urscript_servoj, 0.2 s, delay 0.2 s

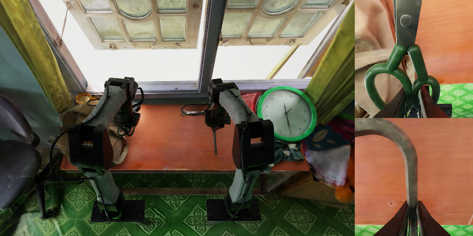R joints 8 107 84 -71 -2 10, 326 -175 88, -7 3 -100, -4 -100 -3, 11. L joints -8 107 91 -84 -5 3, 305 201 121, -16 12 -98, -22 -97 -8, 17. Camera -96 -20 894, 51 1 -86, -1 -100 -2
servoj([0.1470, 1.8647, 1.4697, -1.2374, -0.0417, 0.1807]) # right
rq_move(227) # right
servoj([-0.1458, 1.8680, 1.5890, -1.4741, -0.0924, 0.0599]) # left
rq_move(212) # left

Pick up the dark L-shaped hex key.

servoj([0.1156, 1.8863, 1.5547, -1.2800, -0.0911, 0.3883]) # right
rq_move(255) # right
servoj([-0.2820, 1.9618, 1.6972, -1.4335, -0.0454, -0.2342]) # left
rq_move(255) # left
